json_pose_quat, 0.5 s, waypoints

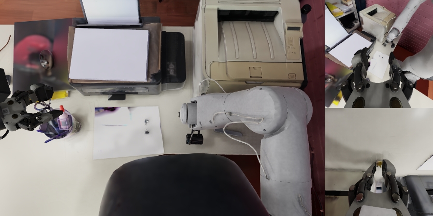R 382 -119 14, 17 -1 -99, 4 100 0, 17. L 344 272 457, 38 -85 -36, -88 -46 16, 55. Camera 188 5 1017, 23 -1 -97, -4 -100 0
{"right": {"position": [0.382, -0.119, 0.014], "rotation": [0.085, 0.018, 0.996, -0.003], "gripper": 0.017}, "left": {"position": [0.344, 0.272, 0.457], "rotation": [0.349, 0.728, -0.388, 0.445], "gripper": 0.055}}

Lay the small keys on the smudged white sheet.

{"right": {"position": [0.383, -0.118, 0.040], "gripper": 0.000}, "left": {"position": [0.343, 0.272, 0.457], "rotation": [0.350, 0.727, -0.388, 0.445], "gripper": 0.056}}
